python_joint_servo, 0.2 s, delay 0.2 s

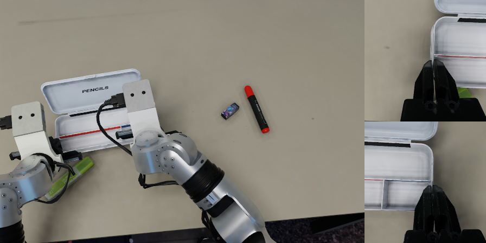R joints -62 2 27 25 69 53 -61, 379 40 59, 67 13 -73, 20 -98 1, 2. L joints -29 37 8 -7 -82 71 56, 347 233 55, 67 14 -73, 21 -98 0, 2. Camera 89 -20 665, 44 -2 -90, -4 -100 0
right.servo_j([-1.084, 0.031, 0.475, 0.440, 1.209, 0.933, -1.057])
right.gripper.move(0.002)
left.servo_j([-0.514, 0.650, 0.148, -0.124, -1.434, 1.245, 0.979])
left.gripper.move(0.002)

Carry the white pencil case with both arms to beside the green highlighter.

right.servo_j([-1.380, 0.219, 0.572, 1.177, 1.022, 0.624, -0.589])
right.gripper.move(0.000)
left.servo_j([-0.520, 0.711, 0.076, 0.076, -1.200, 1.087, 0.695])
left.gripper.move(0.000)
